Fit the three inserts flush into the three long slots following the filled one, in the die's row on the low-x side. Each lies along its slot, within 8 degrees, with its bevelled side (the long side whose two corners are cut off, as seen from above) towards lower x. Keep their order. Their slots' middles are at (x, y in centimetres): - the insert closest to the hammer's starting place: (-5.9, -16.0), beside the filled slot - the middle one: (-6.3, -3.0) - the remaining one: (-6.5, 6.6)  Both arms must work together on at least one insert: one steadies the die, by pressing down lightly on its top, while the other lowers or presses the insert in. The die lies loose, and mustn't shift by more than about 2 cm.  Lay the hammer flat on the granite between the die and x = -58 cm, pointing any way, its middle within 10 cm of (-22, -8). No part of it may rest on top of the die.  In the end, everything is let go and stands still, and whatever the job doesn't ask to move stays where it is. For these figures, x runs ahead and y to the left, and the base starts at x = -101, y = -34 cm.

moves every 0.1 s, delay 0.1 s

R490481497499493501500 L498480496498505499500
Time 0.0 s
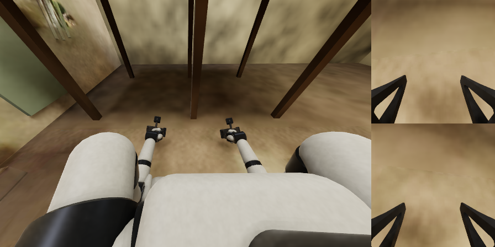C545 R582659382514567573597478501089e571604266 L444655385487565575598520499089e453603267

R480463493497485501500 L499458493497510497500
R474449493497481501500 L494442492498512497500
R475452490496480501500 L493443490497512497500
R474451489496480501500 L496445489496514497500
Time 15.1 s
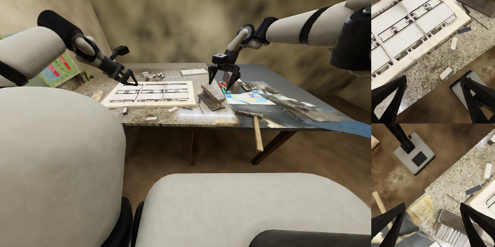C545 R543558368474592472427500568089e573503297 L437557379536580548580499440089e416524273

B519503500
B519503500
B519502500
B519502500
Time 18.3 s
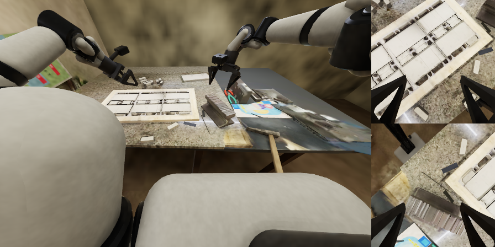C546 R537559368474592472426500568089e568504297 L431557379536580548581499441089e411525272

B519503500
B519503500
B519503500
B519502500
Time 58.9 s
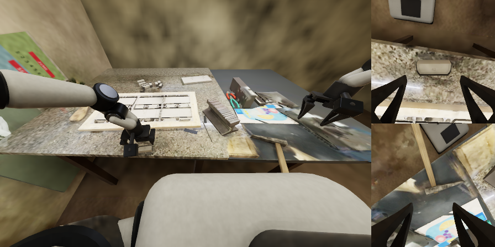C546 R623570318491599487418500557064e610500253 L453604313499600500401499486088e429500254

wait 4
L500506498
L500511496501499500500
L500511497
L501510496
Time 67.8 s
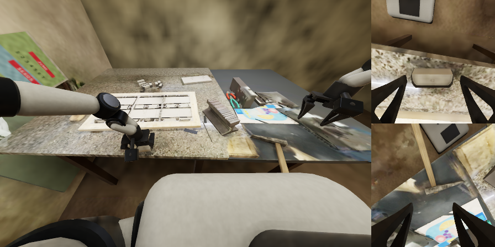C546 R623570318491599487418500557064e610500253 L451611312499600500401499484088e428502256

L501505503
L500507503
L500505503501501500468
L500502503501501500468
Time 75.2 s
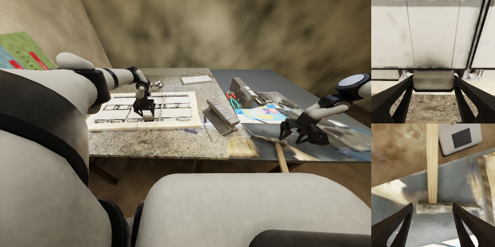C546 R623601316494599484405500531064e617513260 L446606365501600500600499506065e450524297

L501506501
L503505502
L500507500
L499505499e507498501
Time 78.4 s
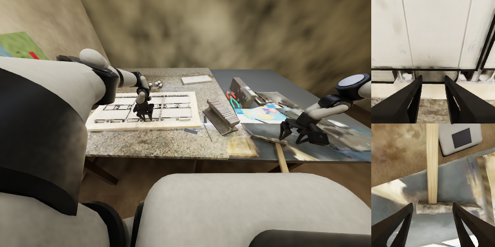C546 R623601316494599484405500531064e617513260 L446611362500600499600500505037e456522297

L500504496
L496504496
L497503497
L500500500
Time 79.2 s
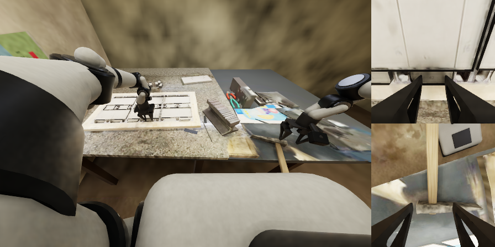C546 R623601316494599484405500531064e617513260 L447611362501600501600499505037e455521296

R500512500500499500500 L500488499
R500525499500498499500 L500475499
R500534497 L495470500501505499500
R500534496 L488472499501511499500
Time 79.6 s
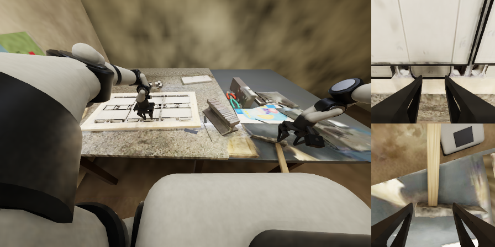C546 R624607316496599484405500530064e617515261 L447607361501600500600499504037e455519295

R499526500 L481471496501513500500
R498520500 L481468495500513500500
R499515501 L483467497501512500500
R500511501 L483471497501512500500
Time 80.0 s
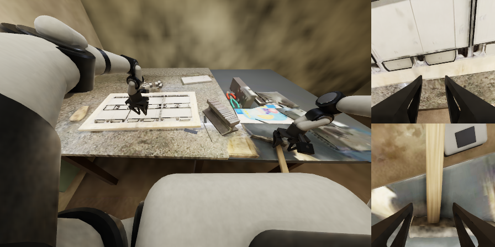C546 R624617316496598483404501529064e618520263 L441596360501600500599499485037e452511291

R500507501 L486476496500512500500
R500505502 L488479498501510500500
R501503501 L493484500501508499500
R501502501500501500460 L494487500501508499500
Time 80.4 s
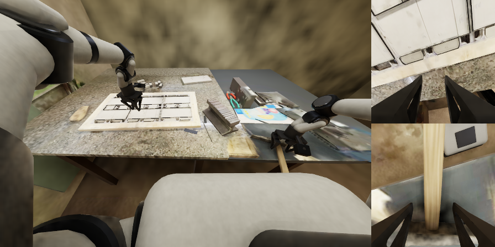C546 R623620316495598483404500529064e618521264 L436587358501600499596499471037e451505287

R501501501501501500460 L494489499500509500500
R501501501501501500460 L494489499500508500500
R501501500500500500471 L495490499501507500500
R501501500500500500477 L496492499501507499500
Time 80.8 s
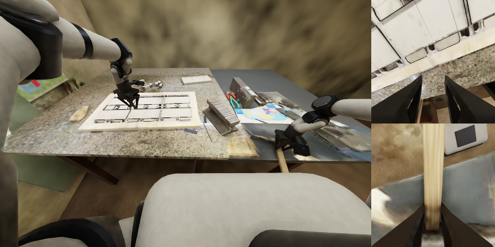C546 R623620316495599484404500529025e618521264 L434584358500600499592499461037e451502285

R501500499500500500477 L497494499500505499500
R501500499500500500477 L496493499500507500500
L497492499500512500500
L497493499500509500500
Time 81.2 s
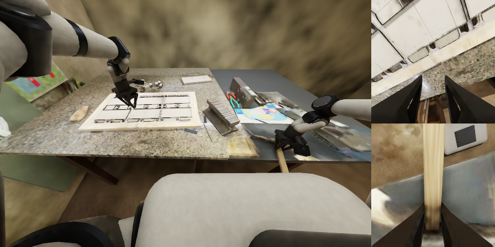C546 R623620316495599484404500529024e618521264 L432582358500600499587499452037e450501283

L498496499
hold
hold
hold
hold
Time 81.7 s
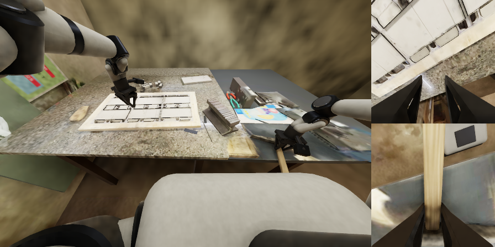C546 R623620316495599484404500529024e618521264 L432581358500600499585500448037e450500282

hold
hold
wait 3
R500486500
R500472500
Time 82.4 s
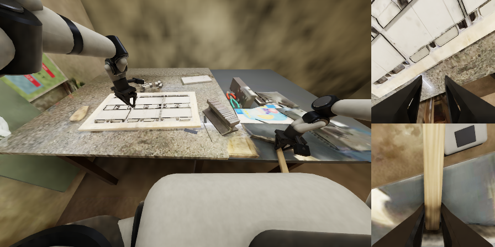C546 R623620316495599484404500529024e618521264 L432581357500600499585500447037e450500281

R492458500500503500490
R486451504502506499490
R471450505502508500490
R463451505502509499490
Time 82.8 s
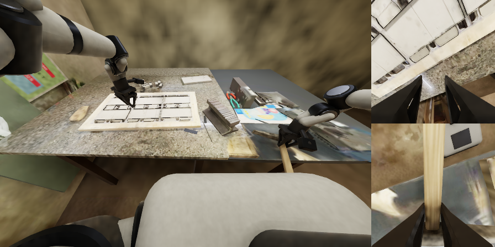C546 R620609315494598482406500534024e617515260 L432581357500600499585500447037e450500281

R458450505502509499490
R458449506503509500490
R460450505503510500490
R460452502502510499490
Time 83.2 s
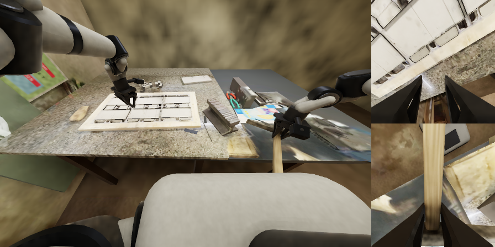C546 R601591315492598484413501549024e614505251 L432581357500600499585500447037e450500281

R461468501501509500490
R462484502502508500490
R475494499500506500490
R472494499500505500490
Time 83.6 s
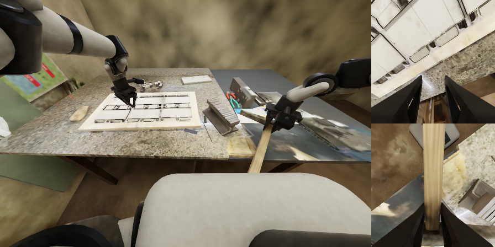C546 R586582315490599486420500560024e613501245 L432581357500600499585500447037e450500281

R467492502501507500490
R469493500501504501490
R468494500501504501490
R466494502501508500490
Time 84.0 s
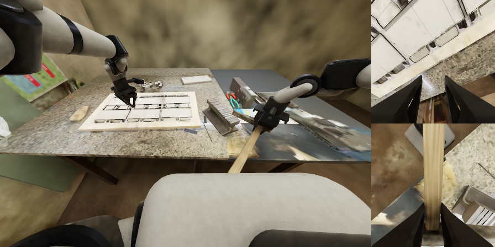C546 R576582314489598486424501566024e612500245 L432581357500600499585500447037e450500281

R470492502502505501490e501500502
R466493501502504502490e501500505
R467495501501508501490
R473496500500506501490
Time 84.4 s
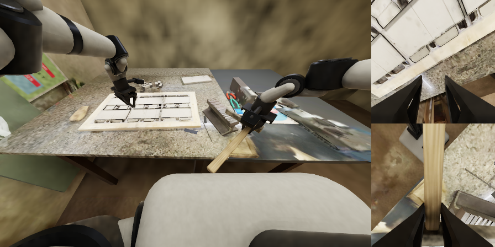C546 R564582315488599488434501575024e612500247 L432581357500600499585500447037e450500281

R467493500501504501490
R463494501501507501490
R469494501502505501490
R468494500501504501490
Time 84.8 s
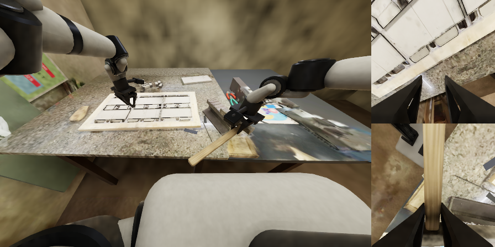C546 R554582315487599489442501581024e610499251 L432581357500600499585500447037e450500281

R465493502501507501490
R469493503502504501490
R466492500502503501490
R464494501502507500490
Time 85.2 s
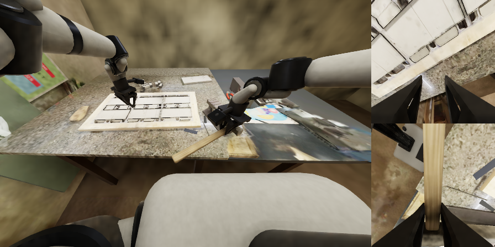C546 R541582314486599490450502586024e607498259 L432581357500600499585500447037e450500281

R468492503503504501490
R466497500502503501490
R466503501501507501490
R469503501501505501490
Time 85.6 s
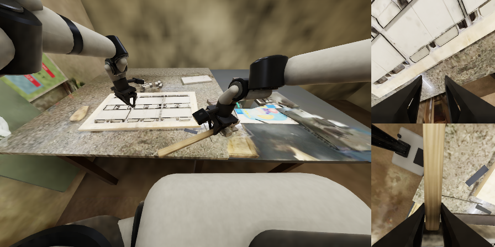C546 R530583314485599493459501591024e602498268 L432581357500600499585500447037e450500281

R469506500501504501490
R468511503501506501490
R468511503501505501490
R467511499500505501490
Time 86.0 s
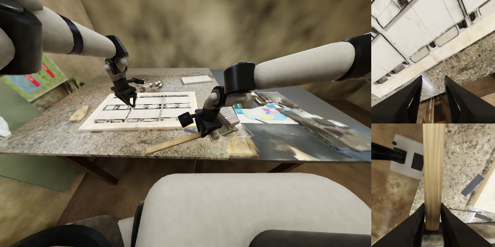C546 R518588314485599494467501595024e595502280 L432581357500600499585500447037e450500281

R465512501501506501490
R467511502502505501490
R466511500501505502490
R464512500500506502490
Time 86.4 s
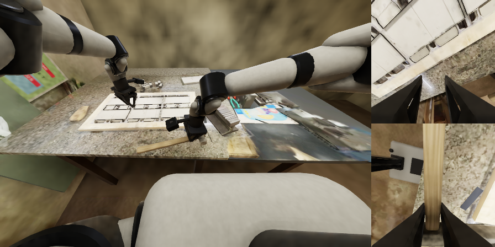C546 R507595314485599496476500597024e585510292 L432581357500600499585500447037e450500281

R466511502501506502490
R466511499500505501490
R464512499500506501490
R465510499501505502490e472530515
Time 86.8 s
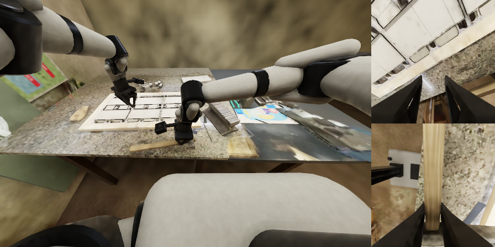C546 R496602314485599498487500599024e575522301 L432581357500600499585500447037e450500281

R467509498501505503490
R471509499500505502490
R474508499500505502490
R479504500500504502490e482500502
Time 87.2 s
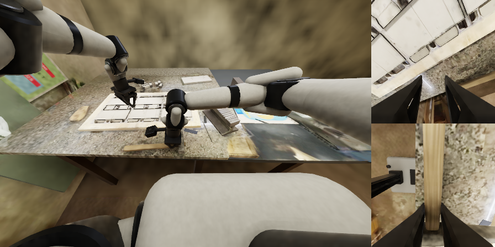C546 R487607314485599499494500600024e566533305 L432581357500600499585500447037e450500281

R485503499e487491500
R491503502
R494503503
R495503502
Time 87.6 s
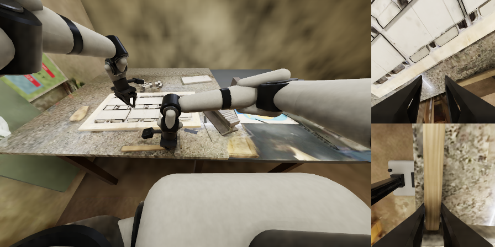C546 R482611313484599499498501600024e561534305 L432581357500600499585500447037e450500281

R497504501
R498505501e496494499
R498506501e496494499
R499504502
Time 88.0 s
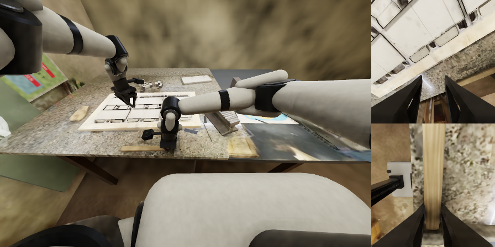C546 R481614313483598499498500600025e561534305 L432581357500600499585500447037e450500281

R499502501
R500502500
hold
hold
hold
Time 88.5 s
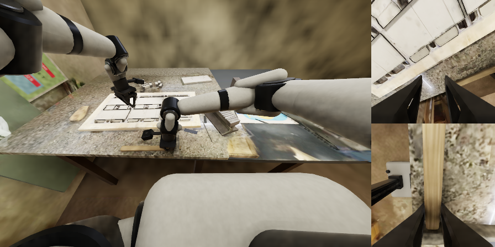C546 R481614314483598500497500600025e560534305 L432581357500600499585500447037e450500281

hold
R501502499
R501502499
R501502500500501500532
R501502500500501500532
R501501500500501500527
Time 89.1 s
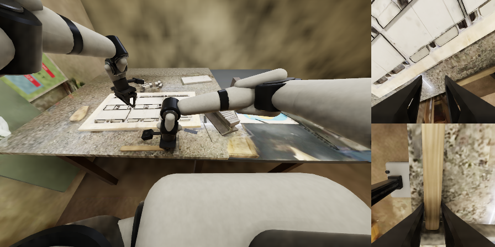C546 R481614314483598501498499600038e560534305 L432581357500600499585500447037e450500281

R499499499500500500507
hold
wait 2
R500487500
R500475500
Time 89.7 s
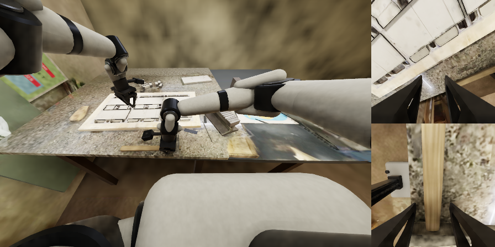C546 R481615314483598501498499600054e560534305 L432581357500600499585500447037e450500281

R505464502
R514464503
R523465503
R526464502e524464489
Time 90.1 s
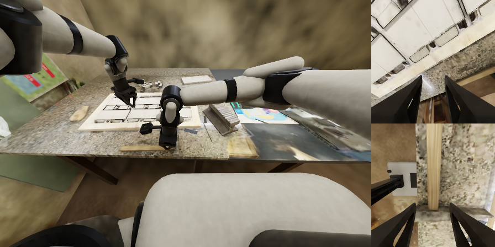C546 R483602313482598501498499600054e564526304 L432581357500600499585500447037e450500281

R520470500e518466488
R513476502
R505487499
R501494498
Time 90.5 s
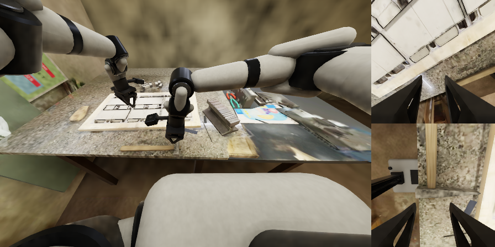C546 R490592314483599501499498600054e570517301 L432581357500600499585500447037e450500281

R501498498
R501498498
R501498498
R500498498
R500498499
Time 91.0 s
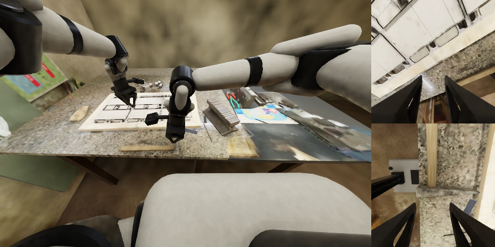C546 R490591314483598501498499600054e571516301 L432581357500600499585500447037e450500281

R500498499
hold
hold
hold
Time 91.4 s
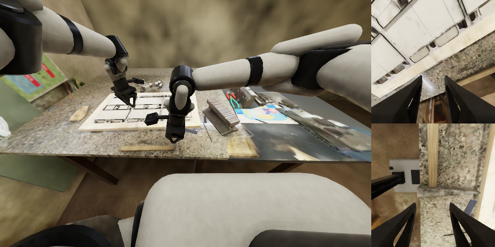C546 R490591314482598501498499600054e571516301 L432581357500600499585500447037e450500281

hold
hold
hold
hold
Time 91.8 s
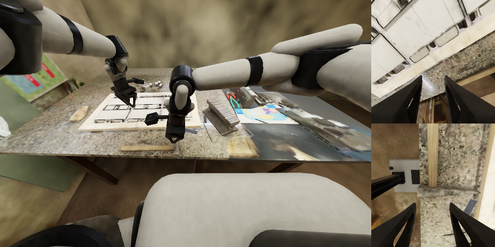C546 R490591314483598501498499600054e571516301 L432581357500600499585500447037e450500281

hold
hold
hold
hold
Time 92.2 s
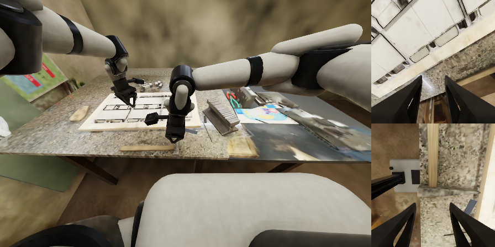C546 R490591314482598501498499600054e571516301 L432581357500600499585500447037e450500281

hold
hold
hold
hold
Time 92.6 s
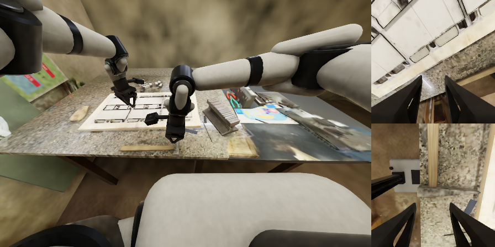C546 R490591314483598501498499600054e571516301 L432581357500600499585500447037e450500281

done
